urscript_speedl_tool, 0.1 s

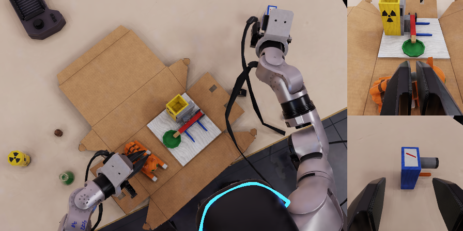R 234 857 418, 14 51 85, 99 0 -17, 53. L -68 853 97, 68 41 61, 66 1 -75, 8. Camera 918, 0 98 22, 100 0 0

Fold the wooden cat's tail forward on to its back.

speedl(in_tool([-0.019, 0.001, 0.048, 0.00, 0.00, 0.00]), a=5) # right
rq_move(86) # right
speedl(in_tool([0.064, -0.011, -0.042, -0.02, 0.03, 0.02]), a=5) # left
rq_move(233) # left
